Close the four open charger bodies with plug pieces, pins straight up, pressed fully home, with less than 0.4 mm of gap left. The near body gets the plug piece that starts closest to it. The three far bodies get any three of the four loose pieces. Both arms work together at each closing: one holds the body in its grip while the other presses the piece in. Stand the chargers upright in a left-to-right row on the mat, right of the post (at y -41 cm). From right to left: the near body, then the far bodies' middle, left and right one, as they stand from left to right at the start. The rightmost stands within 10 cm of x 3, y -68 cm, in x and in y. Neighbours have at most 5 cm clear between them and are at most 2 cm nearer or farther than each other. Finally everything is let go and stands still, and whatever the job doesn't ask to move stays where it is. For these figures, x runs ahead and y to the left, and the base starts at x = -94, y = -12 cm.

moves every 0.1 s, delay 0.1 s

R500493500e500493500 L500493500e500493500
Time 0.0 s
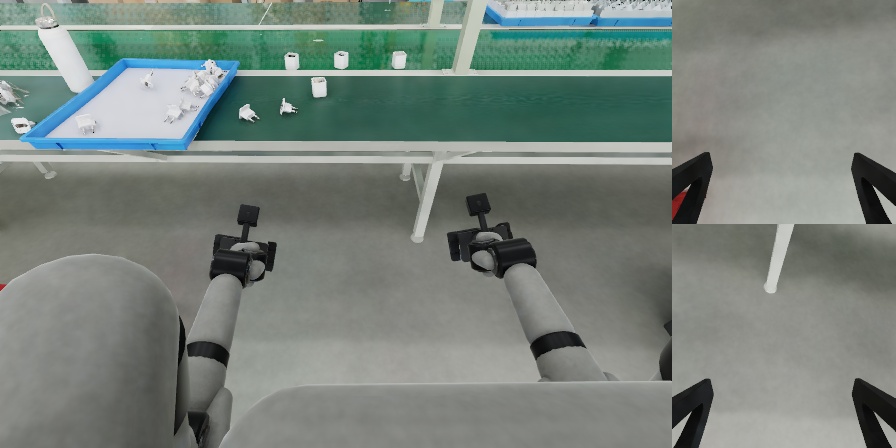C547 R581658385511565575598479504090e572606267 L443662382487567573598521498089e453607266

R500483501e500486500 L497484501e499486500
R500477501e500480500 L497478501e499480500
R500476501e500479500 L498477500e500479500
R500477501e500478500 L498476500e500478500
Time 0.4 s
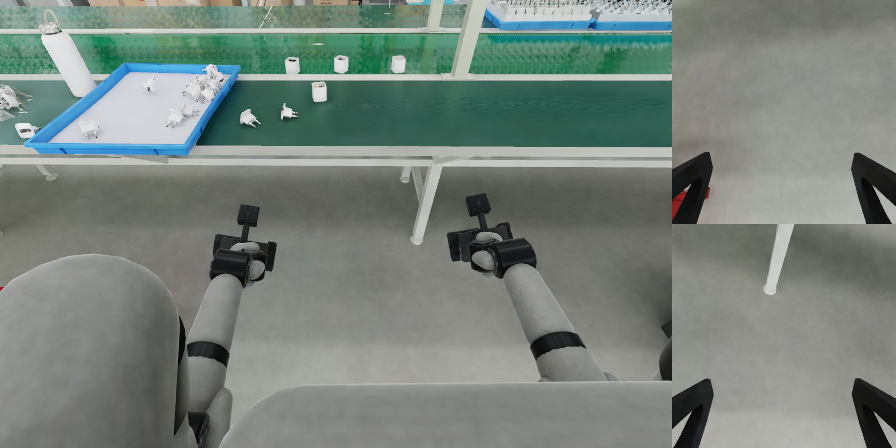C547 R582654385511565575598479504090e574603266 L444659381487567573598521498089e455603265

R500478500e500478500 L498477501e499478500
R499477500e500478500 L498477500e499478500
R499477500e500478500 L498476501e500478500
R500477501e500478500 L498477500e500478500
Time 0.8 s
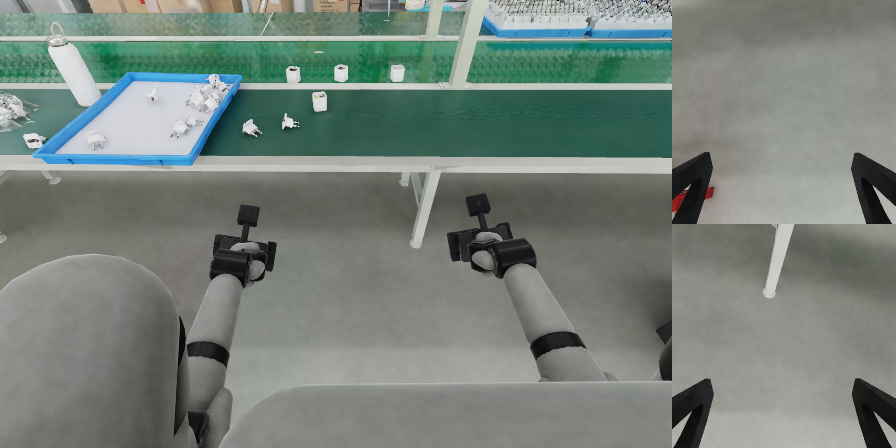C546 R584655389509565575597479506090e579603271 L446659382485567573598521500089e460604266

R500477501e500478500 L498477500e499478500
R500477500e500478500 L498477500e499478500
R500477500e500478500 L498477501e500478500
R500478500e500478500 L498476501e500478500
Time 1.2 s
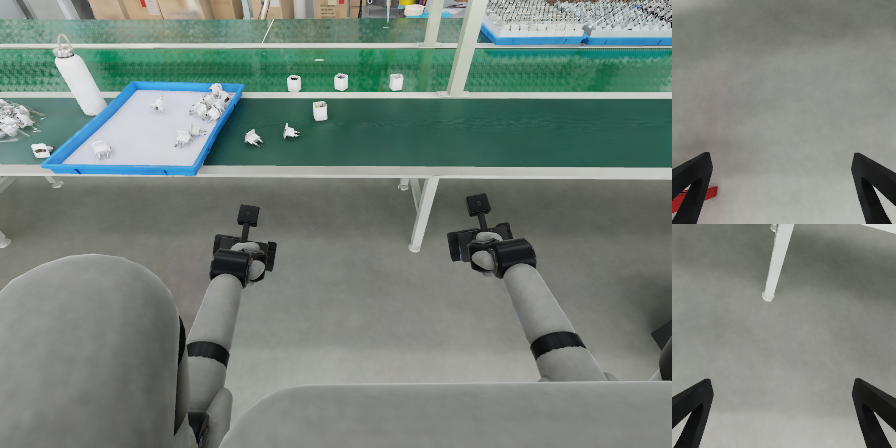C547 R581656383512565575598479503090e571605265 L443660380488567573598521497089e452605264

R500477500e500478500 L498476501e499478500
R500477500e500478500 L498477500e499478500
R500477501e500478500 L498477500e500478500
R500477501e500477500 L498476500e500478500
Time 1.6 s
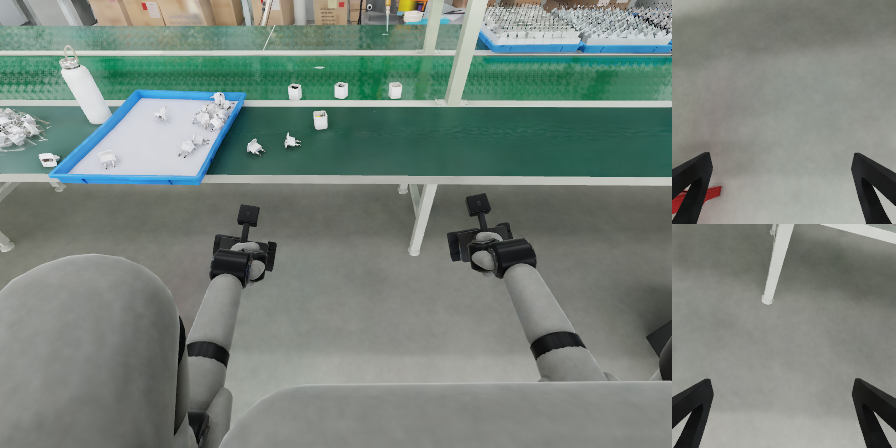C547 R584656382511565575598479504090e576605263 L446661378487567573598521498089e457605262

R500477500e500478500 L498476501e499477500
R500479500e500480500 L498479500e499479500
R500486500e500487500 L497485501e500487500
R500492501e500493500 L498492501e500493500
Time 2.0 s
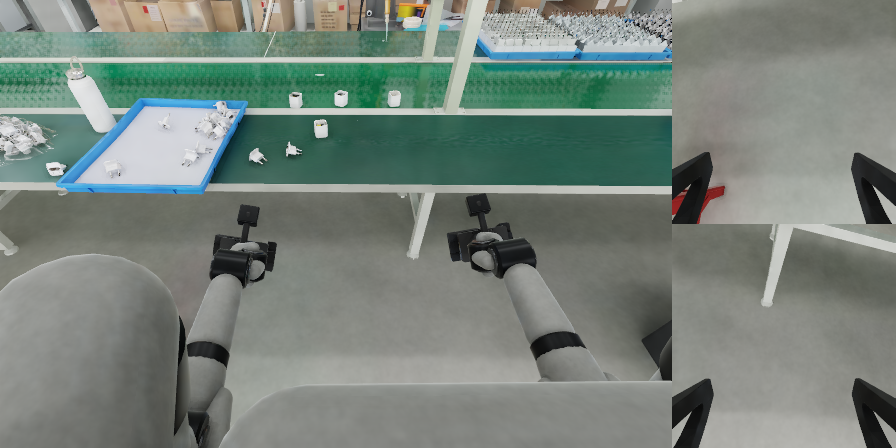C546 R588656390511565575598479505090e580605271 L450661386487567573598521499089e461606269

R499497501e500497500 L498496501e499497500
R499498500e500499500 L498497500e499499500
R500498500e500499500 L498497500e500499499
L498497501
L499498501
L499498500
hold
R497489494499493501471 L501486494496504502470
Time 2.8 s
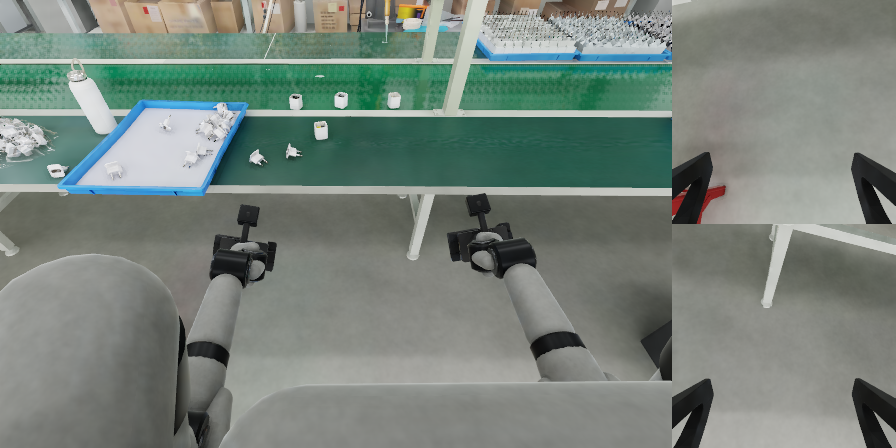C546 R578653385511565575598479504090e571601266 L440657381487567573598521498089e450602265

R493480489499485502471 L503473489493508504470
R491474483499480502484 L507464483489512504483
R487476477497478501500 L512463479486514504500
R484479474496477502500 L515461477484516503500
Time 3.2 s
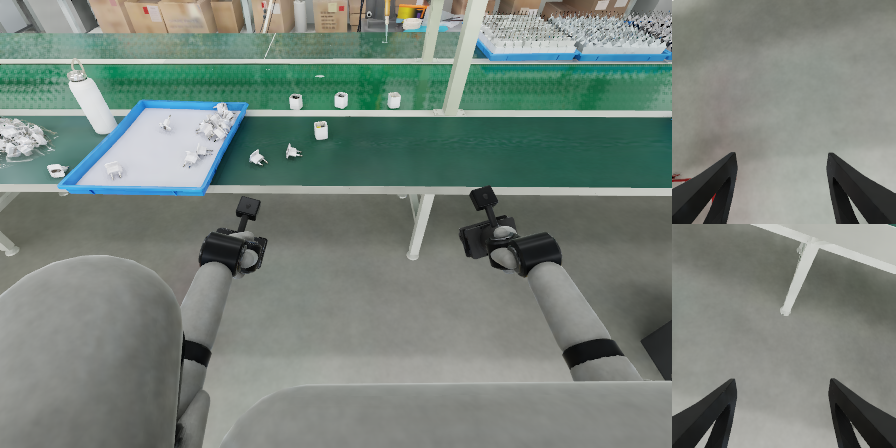C546 R575644381494565576595481524059e580599261 L442648375492576565596524484057e443599263

R484478475497476502500 L517459475482517503500
R485477476497476502500 L521461470481518503500
R486475477498477501500 L525461468482519502500
R484475477498477502500 L528464465483521503500
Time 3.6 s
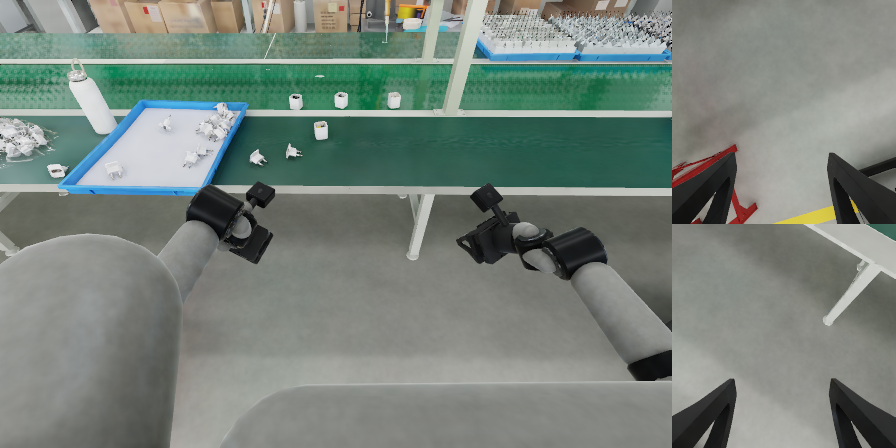C546 R568637372470568567584486552060e593593255 L449635365502588547589520459058e429589267

R482476476498476502500 L528465463484521505500
R483478475498476502500 L527468464487520506500
R482476476498477502500 L525470468490518506500
R482476476498477502500 L525474469493517508500
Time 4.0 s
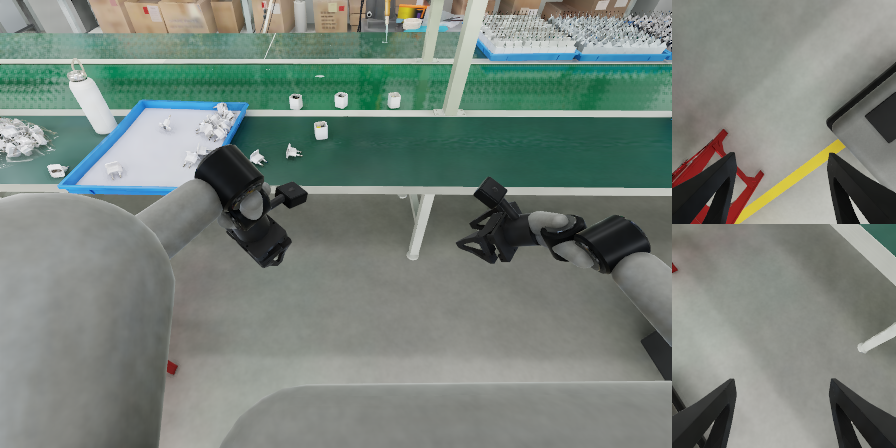C546 R561627363447567552563491577060e603584252 L463623350508597523572510431058e419570275

R482476476498476502500 L523474471495517510500
R482476476498476502500 L524474472496517510500
R482475477498477503500 L524475473496516510500
R481472478499477503500 L526476473496516511500
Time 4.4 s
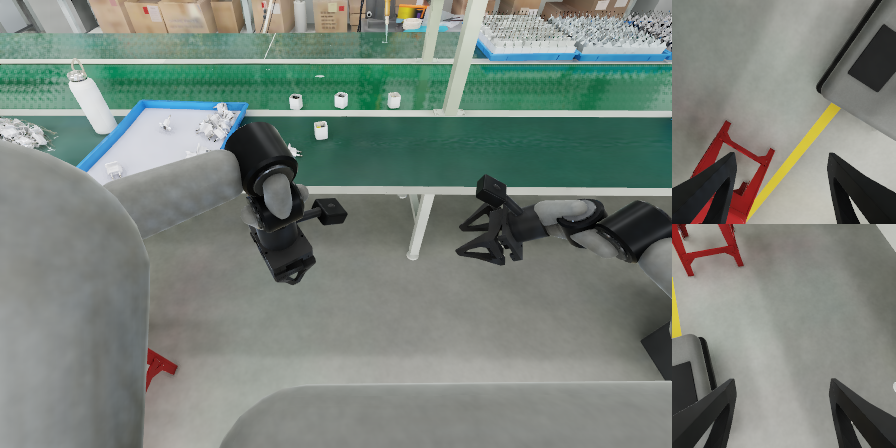C546 R553617352429566525531497595060e609576252 L476614333501600509548508413058e419548284

R482473477499476502500 L529476473496517511500
R482474477499476502500 L531476473496517510500
R481475477498477503500 L532477472494517510500
R484479481498481502500 L527482476494515508500e537461518
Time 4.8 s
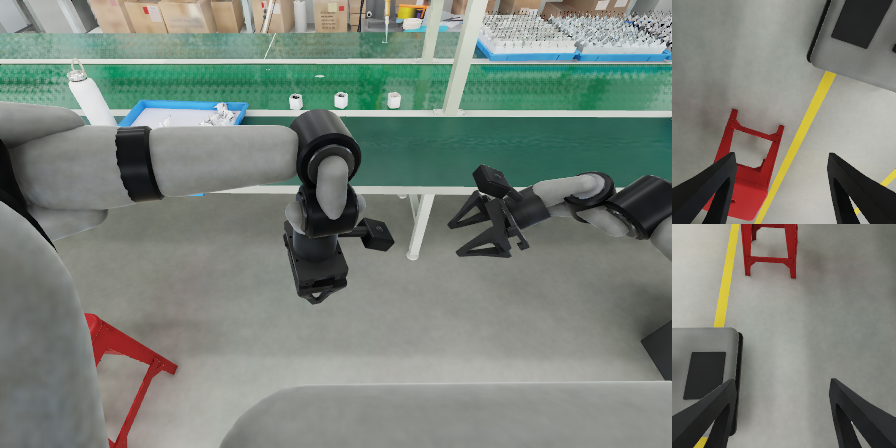C546 R545607343423563499497499600060e611570256 L487607320488599501526504403058e429532293

R488482486499485502500e503483512 L521485483495511506500e531468512
R495490493500492502500e503487508 L511491492497505503500
R501496498 L505497497
R502499500
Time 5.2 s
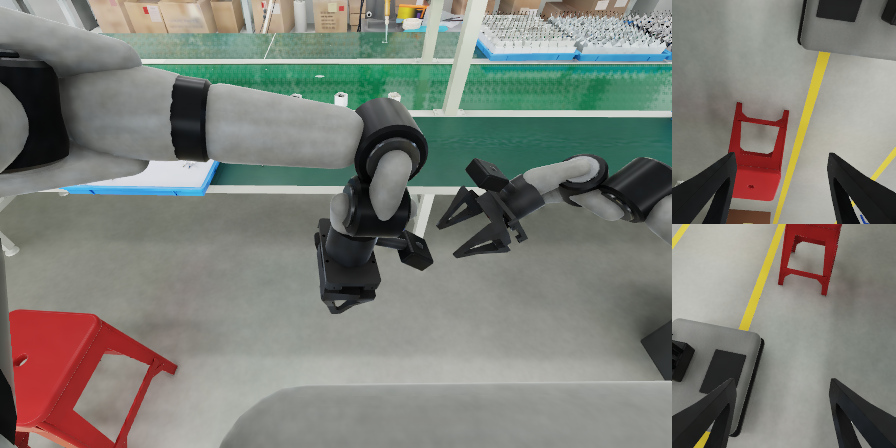C546 R540601338423561484480499598060e612566260 L494602314480598498512500401058e440522298

hold
hold
hold
hold
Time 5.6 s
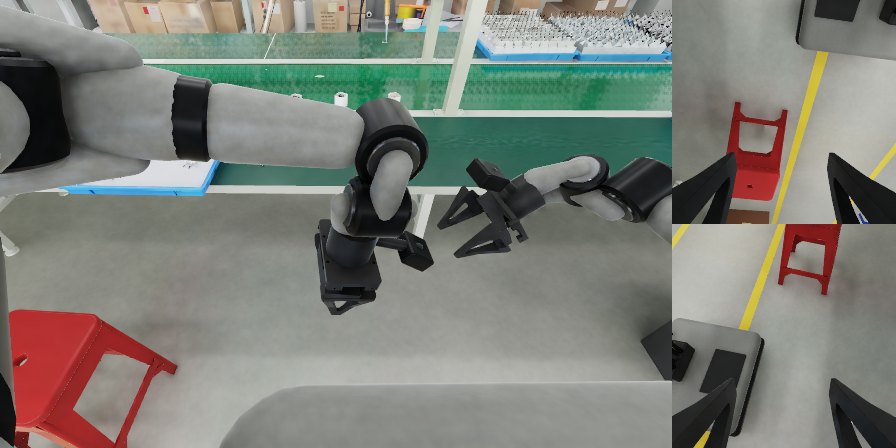C546 R540601338423561484480499598060e612566260 L494602314480598497513500401058e440522298

B505501500
B510502500
B515503500
B518504500
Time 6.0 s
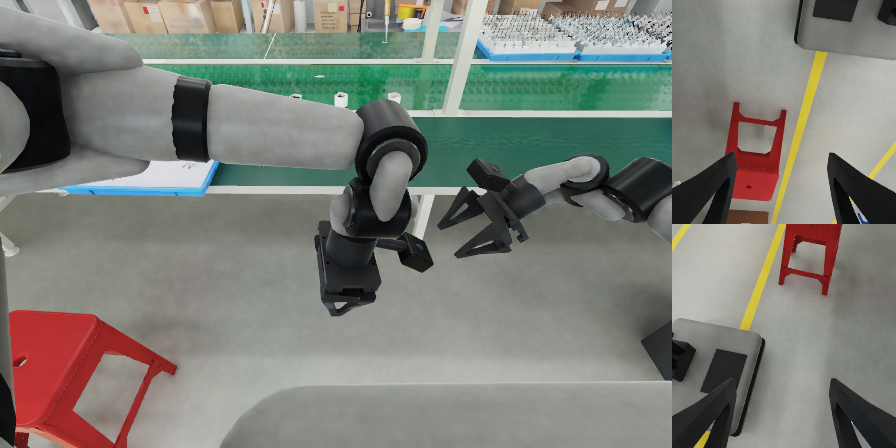C546 R540601338423561484480500598060e612566261 L494602314480598497513499401058e440522298

B519505500
B519505500
B519505500
B519505500
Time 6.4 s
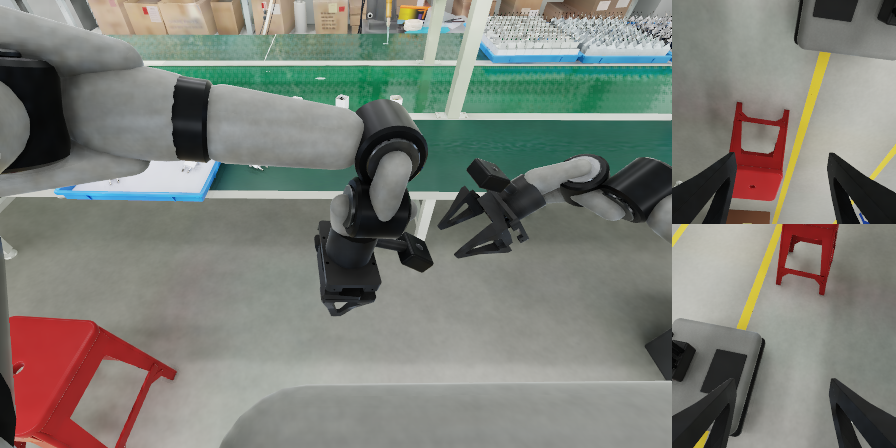C546 R543604340422561485480500598060e614569262 L497605316480598497512499401058e442525301

B520506500
B520506500
B520506500
B519505500
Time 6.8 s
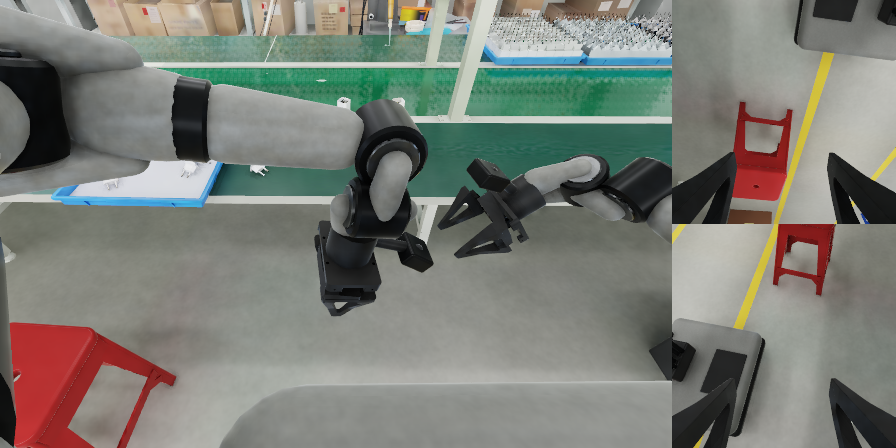C547 R545603338423561484480500598060e616568261 L499604314480598497513499401058e444523299

B519505500
B519505500
B519505500
B519505500
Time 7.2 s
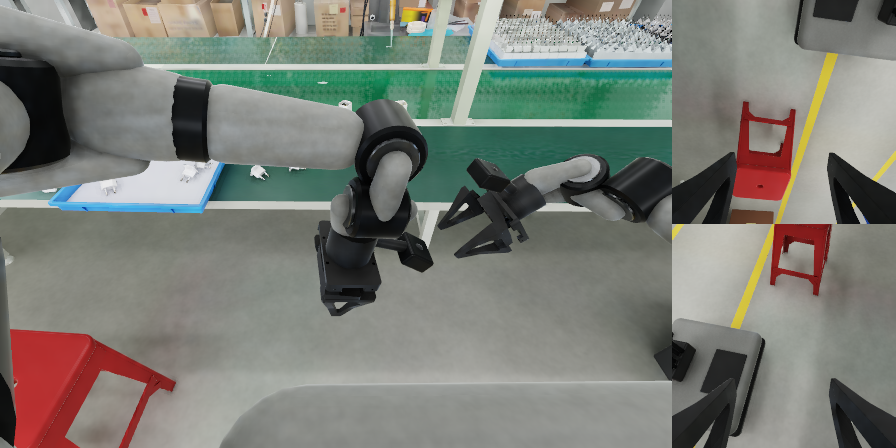C546 R544603339423561484479500598060e616567261 L498604314480598497513499401058e444523299

B519505500
B519506500
B519506500
B520506500
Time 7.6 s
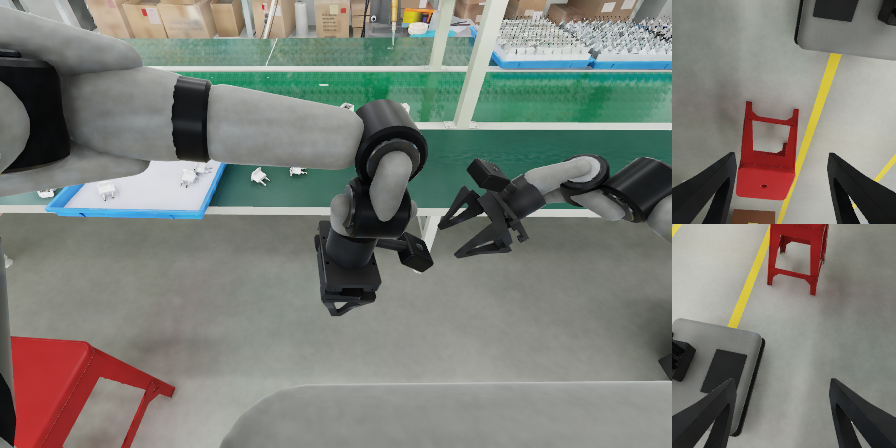C547 R545605339423561483478500598060e618570263 L499606314480598496514499401058e445525298

B520505500
B520505500
B519505500
B519505500
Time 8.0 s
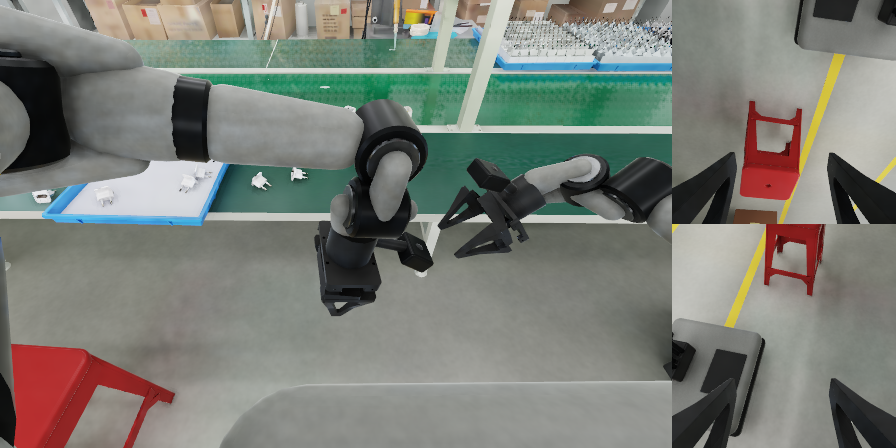C546 R545604340423561484479500598060e617568263 L499605316480598497513499401058e445524300

B519505500
B519505500
B519505500
B519506500
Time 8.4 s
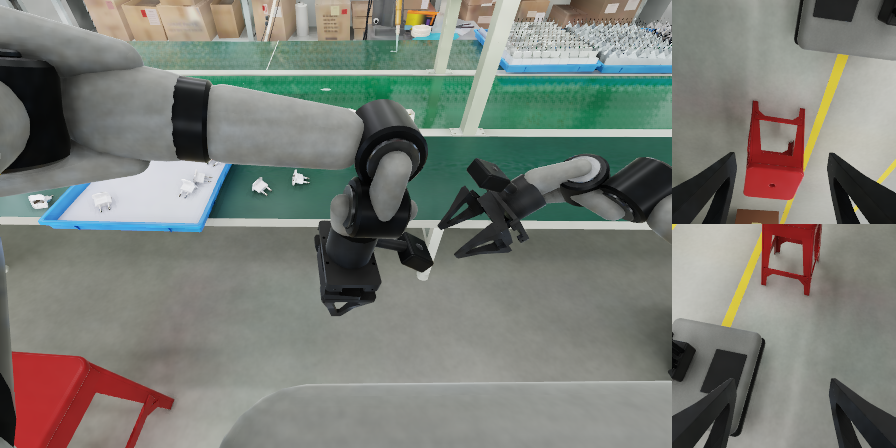C546 R545603338423561484479500598060e617568261 L499604314480598497513499401058e445523298

B519506500
B520506500
B520505501
B520505500
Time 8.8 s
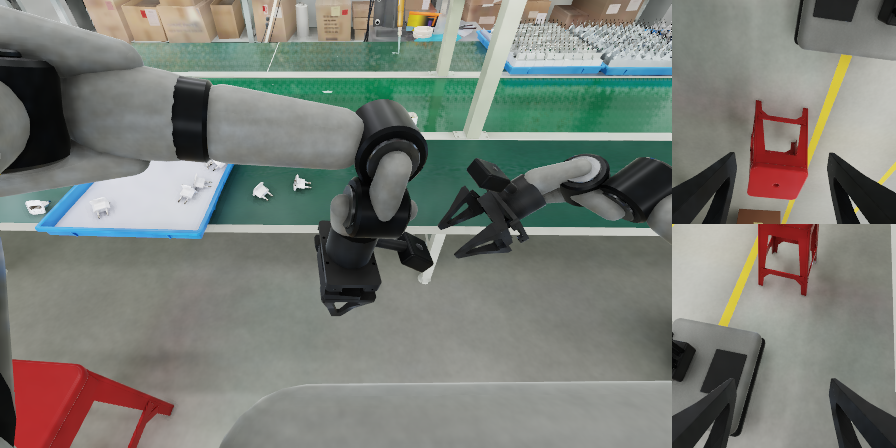C546 R544603338423561484479500598060e616567261 L498604314480598497513499401058e444523299

B519505500
B519505500
B519505500
B519505500
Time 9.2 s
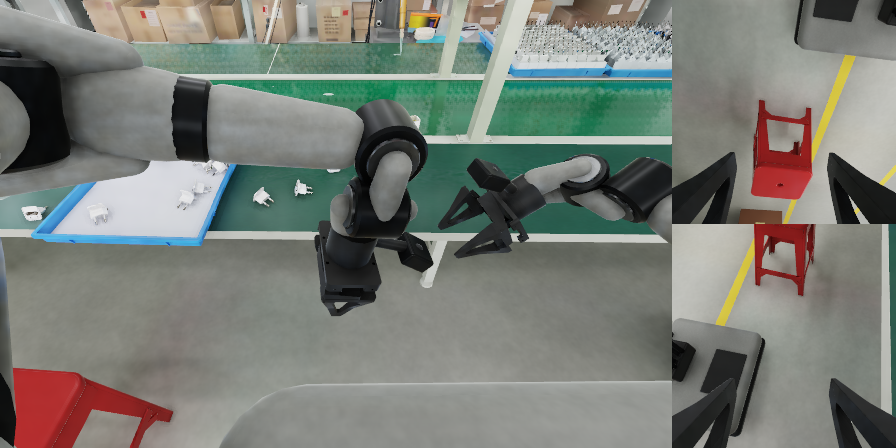C546 R543602340423561483479500598060e616567264 L497603316480598496514499401058e443523300

B519505500
B519506500
B519506500
B520506500
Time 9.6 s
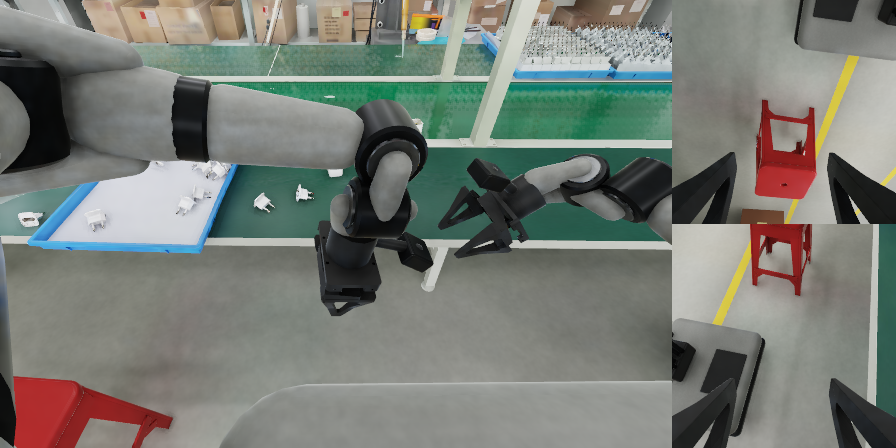C546 R548602342423561484479500598060e620567265 L502603318480598497513499401058e448522302

B520505500
B520505500
B519505500
B519505500
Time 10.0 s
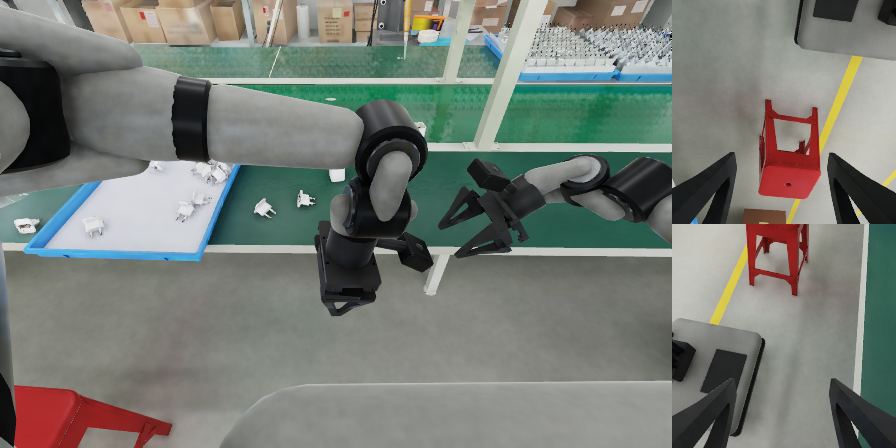C546 R547603345422561484480500598060e619568267 L501604321480598497512499401058e447524305

B519505500
B519505500
B519505500
B519506500
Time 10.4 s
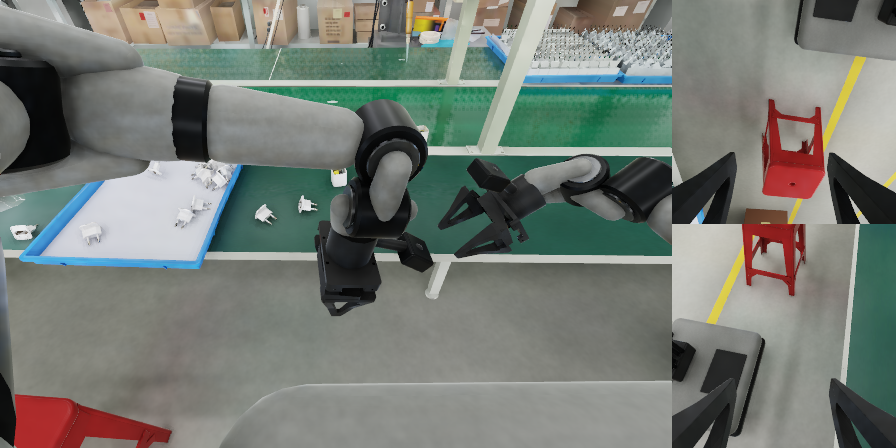C547 R543606338423561484479500598060e615570261 L497607314480598497513499401058e443526298

B519506500
B520506500
B520505500
B520505500
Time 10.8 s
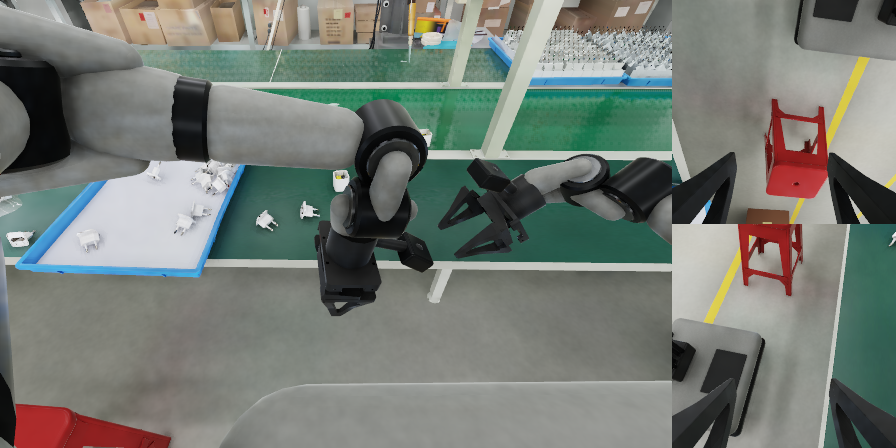C547 R544604338423561484479500598060e616568261 L498605314480598497513499401058e444524298

B519505500
B519505500
B519505500
B519505500
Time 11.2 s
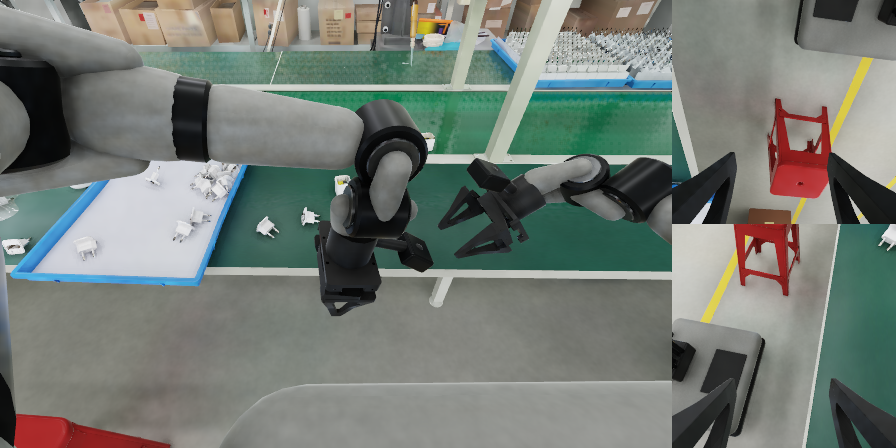C546 R545604340423561484479500598060e617568263 L499605315480598497513499401058e445524300

B519505500
B519506500
B519506500
B520506500
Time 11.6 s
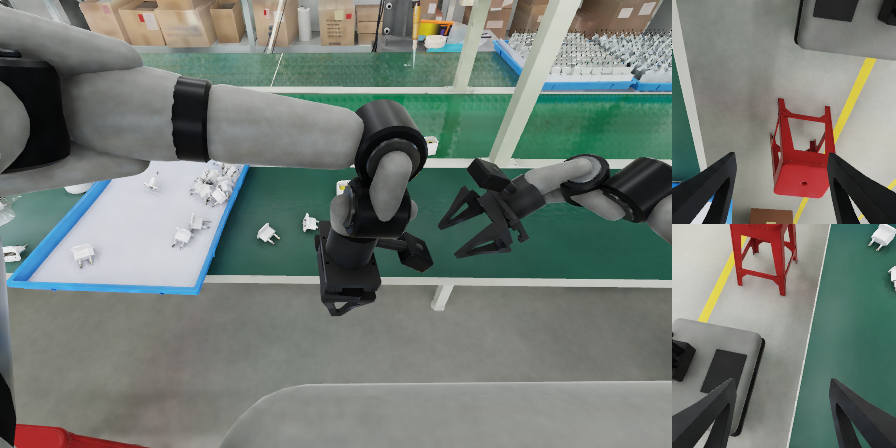C547 R544605335423561483479500598060e617570258 L498606311480598496514499401058e444526295

B520505500
B520505500
B520505500
B519505500
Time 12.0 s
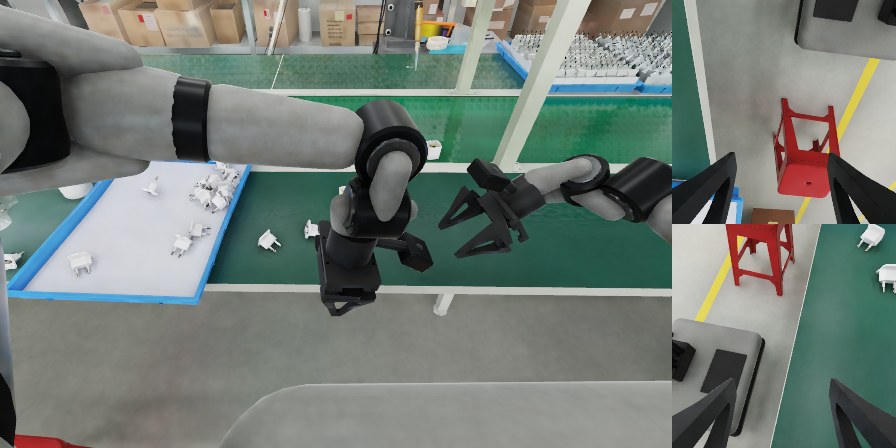C547 R544606338423561484479500598060e616570261 L498607313480598496513499401058e444526297

B519505500
B519505500
B519505500
B519506500
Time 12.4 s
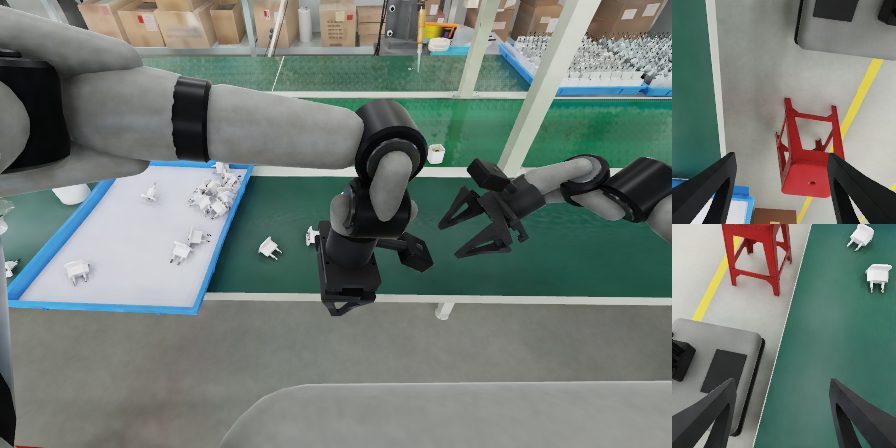C547 R547605339423561483478500598060e620570263 L502606315480598496514499401058e448526299

B519506500
B519506500
B519505500
B520505500
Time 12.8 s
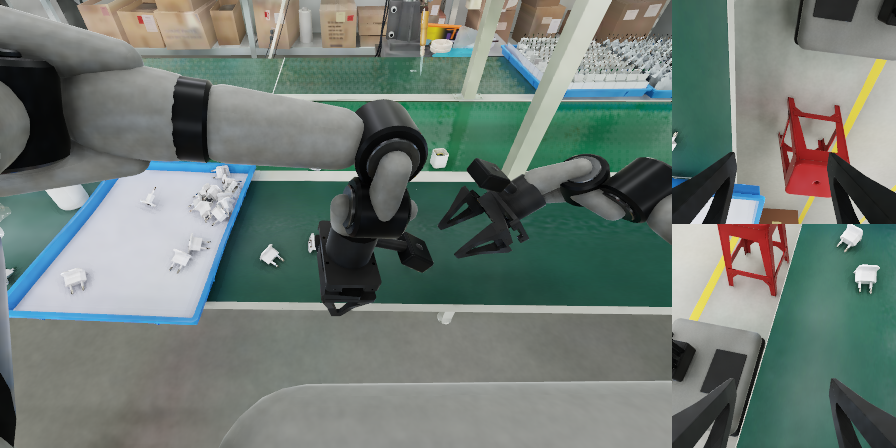C547 R546605338423561483478500597060e620570261 L501607313480598496515499401058e447526296

B520505500
B520505500
B519505500
B519505500
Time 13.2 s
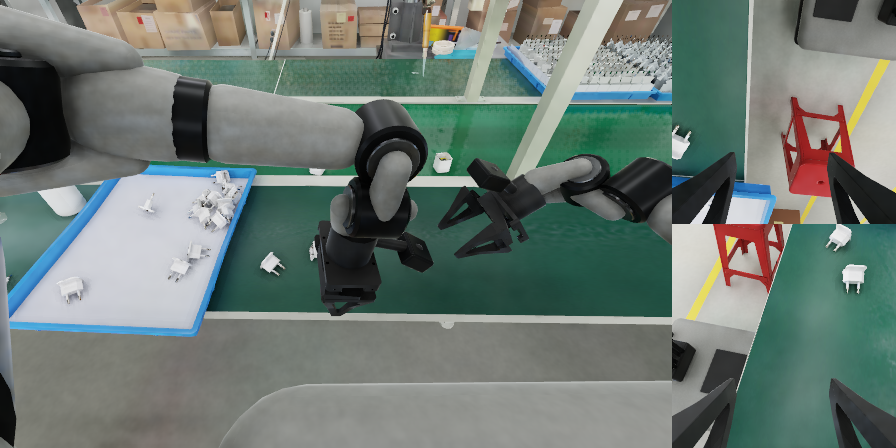C546 R544602340423561482477500597060e617567265 L498603315480598496515499401058e444523298

B519506500
B519506500
B519506500
B519505500
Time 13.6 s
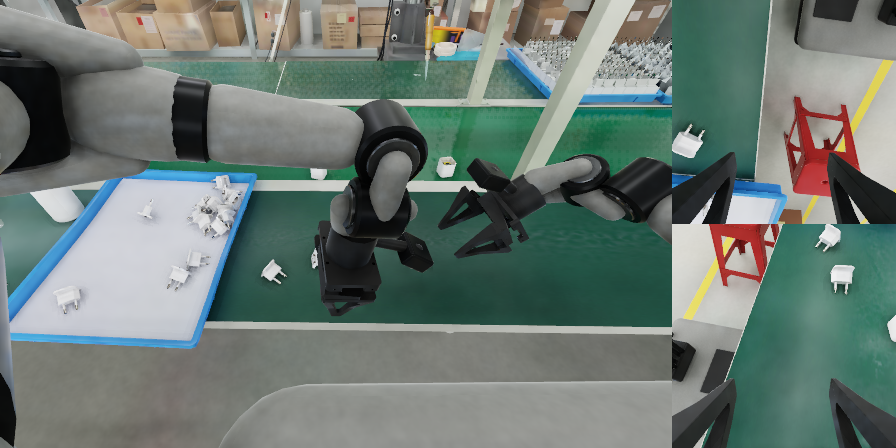C547 R543604338423561484479500598060e615569261 L497605314480598497513499401058e443524299

B519505500
B520505500
B520505500
B520505500
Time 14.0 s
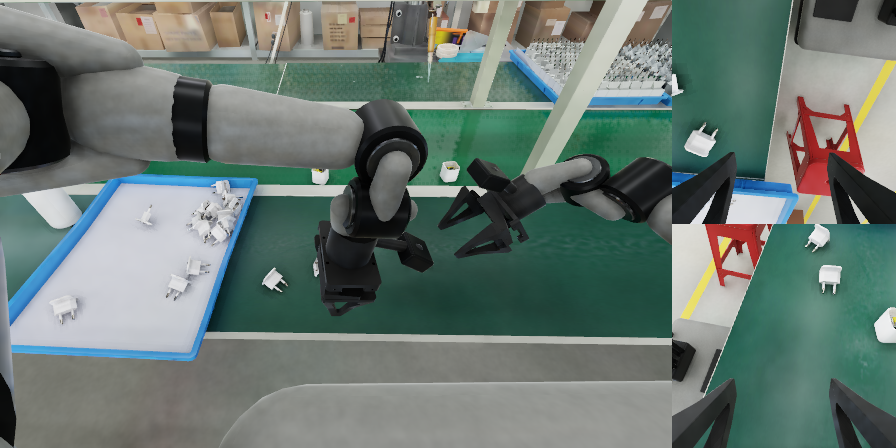C546 R544602340423561484479500598060e616567262 L498603315480598497513499401058e444522300

B519505500
B519505500
B519506500
B519506500
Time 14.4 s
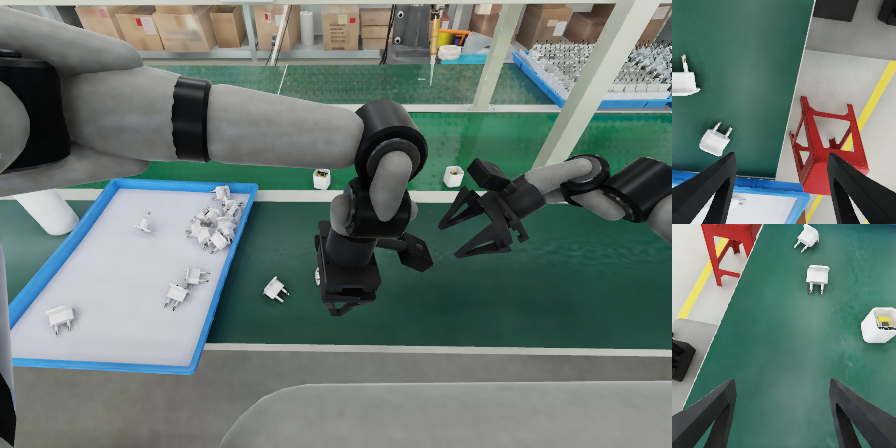C546 R544605340423561483478500598060e616569263 L498606315480598496514499401058e444525299

B519506500
B519505500
B519505500
B520505500
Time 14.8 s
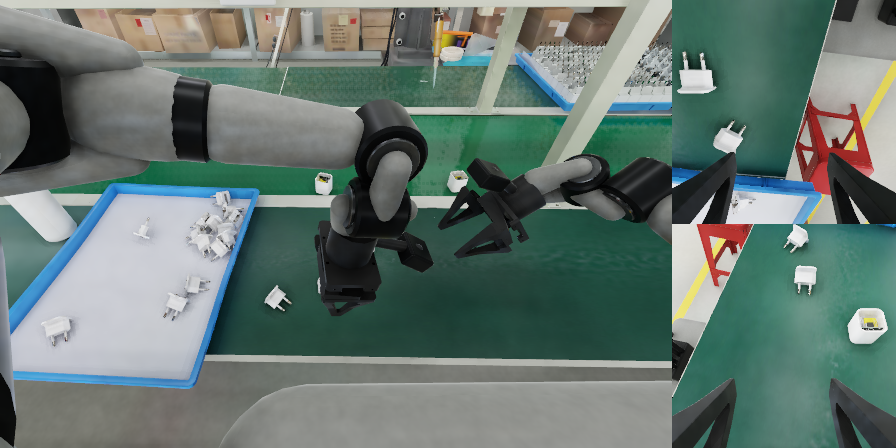C546 R544600340423561484479500598060e616565263 L498602316480598496514499401058e444521300

B520505500
B520505500
B520505500
B519505500
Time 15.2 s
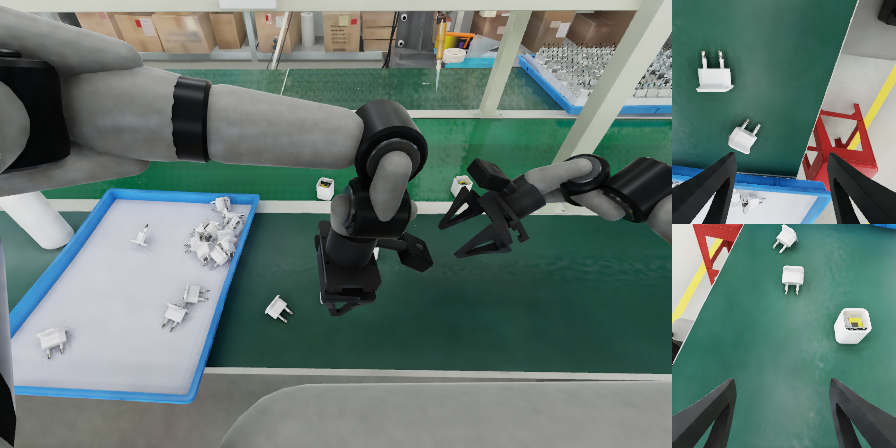C546 R546603339423561484479500598060e618567262 L500604315480598496514499401058e446523299

B519506500
B519506500
B514504500
B510503500
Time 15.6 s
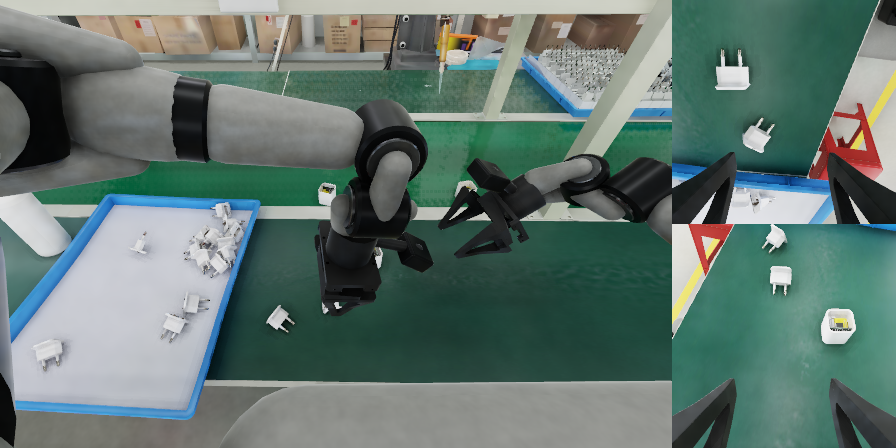C547 R544604339423561483478500598060e617569263 L498605314480598496514499401058e445524298

B505502500
hold
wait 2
L503506507500500499500
L506513514
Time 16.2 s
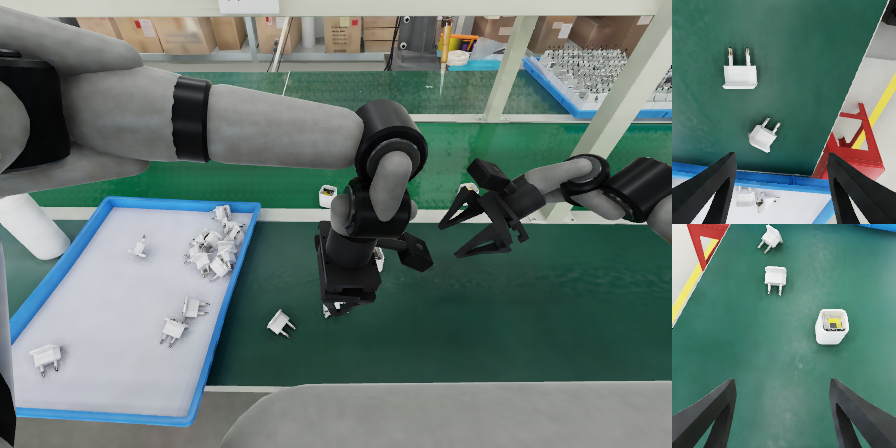C546 R545603339423561483478500598060e618568262 L500604315480598497514500401058e446524298

L509522521499500498500e513500506
L511527525499501497500e520492506
L508526522501501500500
L507522516501501502500
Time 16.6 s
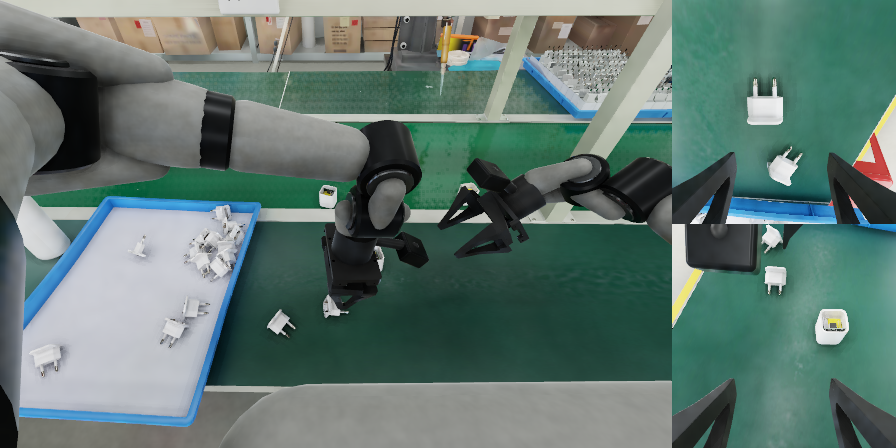C546 R545603339423561483478500598060e618568262 L502614324483598496515499401058e450525300

L504519505e517501506
L500518498e511498503
L499507500
L502498505
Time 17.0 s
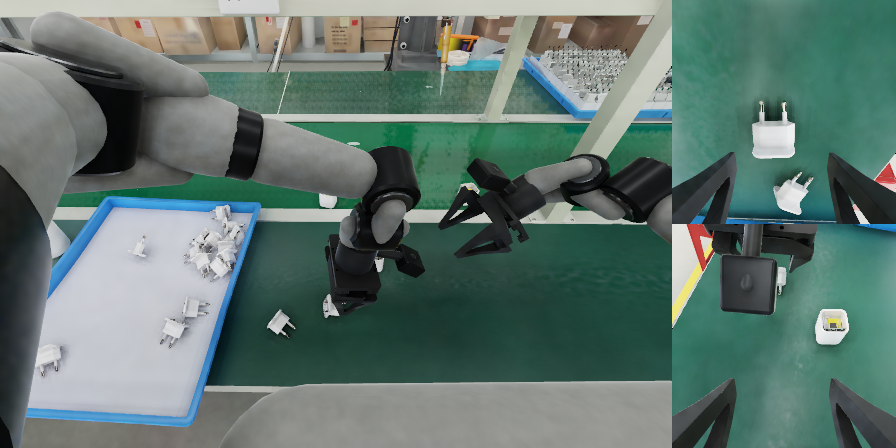C546 R546603339423561483478500598060e618568263 L502623325481598495514498401058e455527302

L502497503
L501498502
L501498502
L502498502
L501498501
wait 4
L500505501
L500512502500499501500
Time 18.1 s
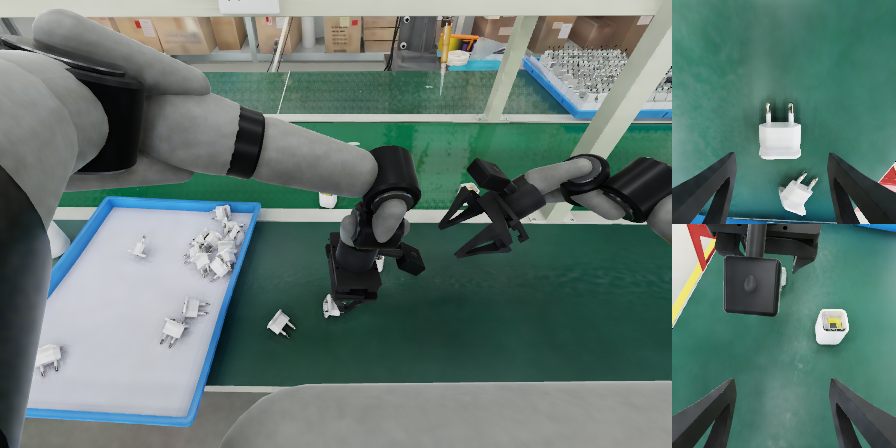C546 R546603339423561483478500598060e618568263 L503622326481598496514499401058e456527303

L499518501
L499522497499499501500
L497519497e506505502
L496517495e506500501
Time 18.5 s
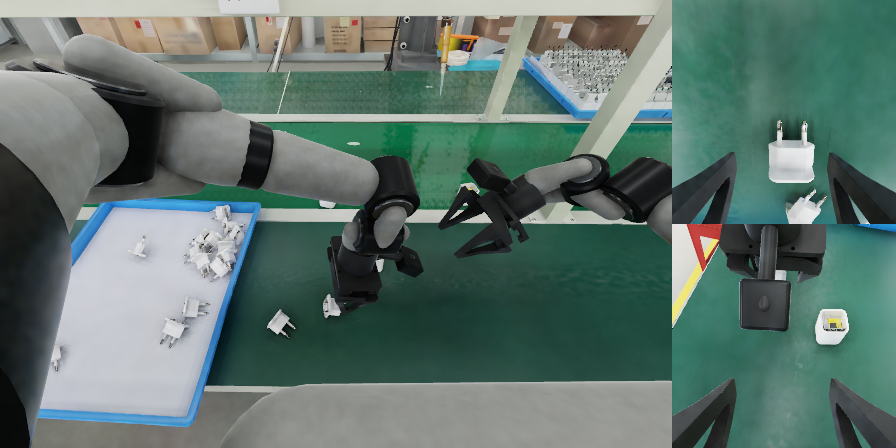C546 R546603339423561483478500598060e618568262 L503628328481598497515500401058e457530304

L497510496
L499505501
L499503500
L499502498
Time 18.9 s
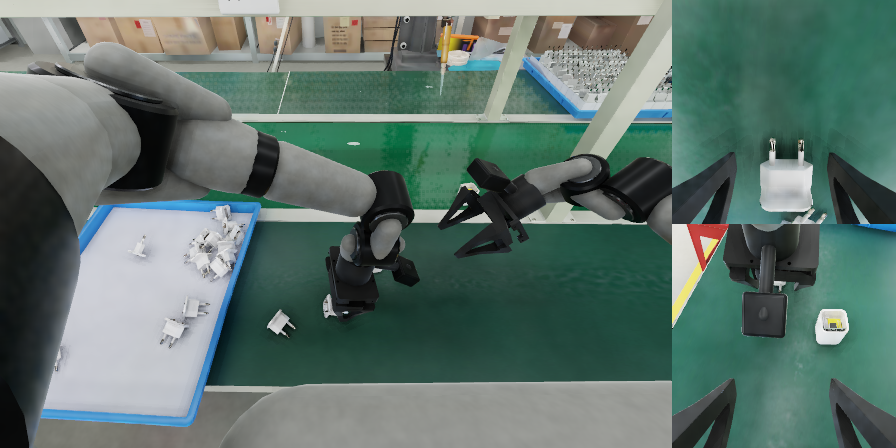C546 R546603339423561483478500598060e618568262 L502632327481598496515500401058e459531304

L499501498
L498501498
L498501498
L499501498
L499501498
L498500499
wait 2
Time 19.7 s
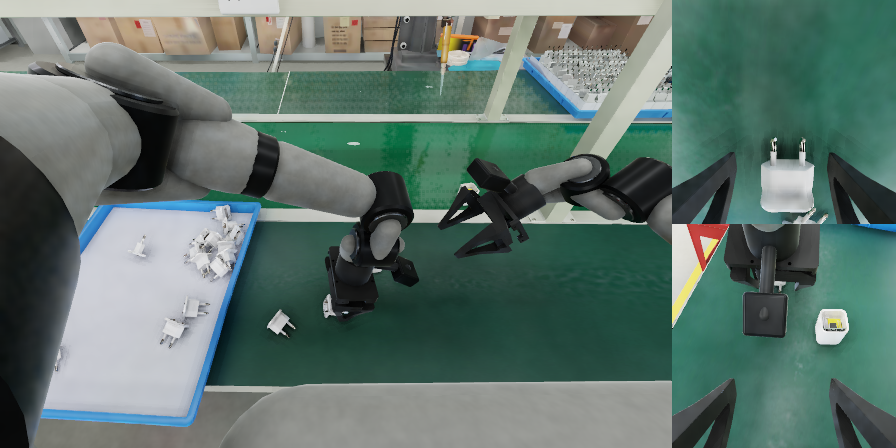C546 R546603339423561483478500598060e618568262 L502632327480598497515500401058e459531304

hold
L498501498
L497503496500500499500
L496504496
L497503496
L499501498
hold
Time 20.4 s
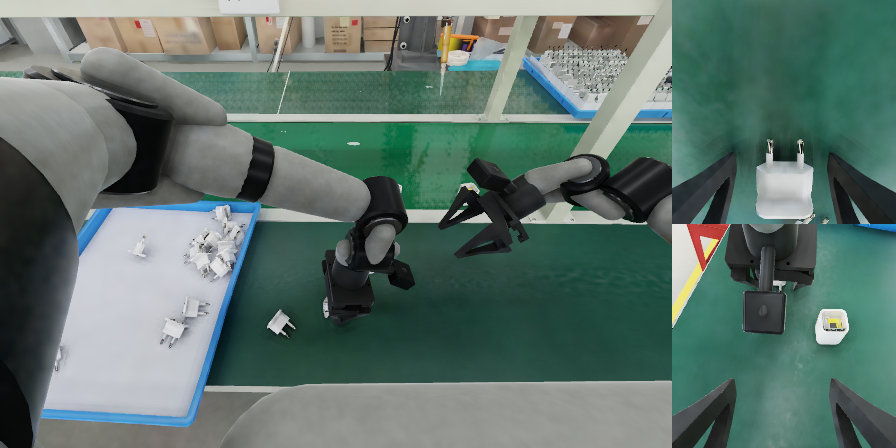C546 R546603339423561483478500598060e618568262 L501634326481598497515500401058e458532304

hold
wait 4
L500499500500500500460
L500499500500500500460
L500499500500500500460
